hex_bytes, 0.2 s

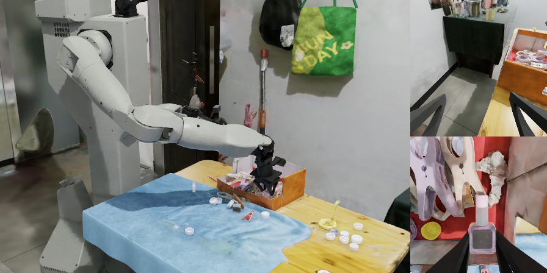R 242 829 1651, 17 97 18, 72 1 -69, 33. L 104 734 2049, 89 32 -31, -33 1 -94, 90. Camera 889, 0 34 94, 100 0 0

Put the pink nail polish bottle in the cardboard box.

81180B827800800800C8E80080080080080080001B
